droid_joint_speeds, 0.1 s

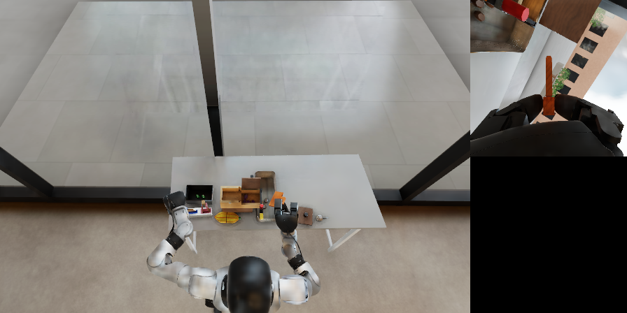R joints -9 -31 32 -10 -76 37 -50, 335 -135 198, 96 5 -26, 21 46 86, 10, tips -18 91 121, -16 109 113, -53 60 56. L joints -28 68 -36 -17 27 64 -25, 316 287 120, 5 7 -100, 97 24 7, 13, tips 1 72 126, 0 91 128, 42 40 59. Camera -97 22 1204, 53 4 -85, 5 -100 -1

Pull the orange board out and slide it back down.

[0.00, 0.00, 0.00, 0.00, 0.00, 0.00, 0.00, 1.00, 0.000, 0.000, 0.000, 0.000, 0.000, 0.000, 0.000, 0.000, 0.000, 0.00, -0.08, -0.14, -0.02, 0.15, 0.10, 0.04, 1.00, 0.000, 0.000, 0.000, 0.000, 0.000, 0.000, 0.000, 0.000, 0.000]
